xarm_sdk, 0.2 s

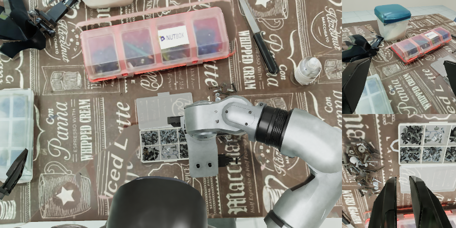R 217 -44 104, 1 -1 -100, -13 99 -1, 12. L 153 282 228, 90 -36 -26, -36 -93 4, 82. Camera 112 -1 923, 16 1 -99, 8 -100 0
right.set_servo_cartesian([216.9, -44.0, 103.9, -179.4, 0.6, -172.5])
right.set_gripper_position(129)
left.set_servo_cartesian([152.8, 281.6, 228.4, 171.4, -74.6, -12.9])
left.set_gripper_position(850)

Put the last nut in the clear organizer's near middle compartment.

right.set_servo_cartesian([220.1, -54.9, 104.9, -179.7, -0.5, -173.1])
right.set_gripper_position(127)
left.set_servo_cartesian([152.8, 281.6, 228.4, 171.6, -74.6, -13.1])
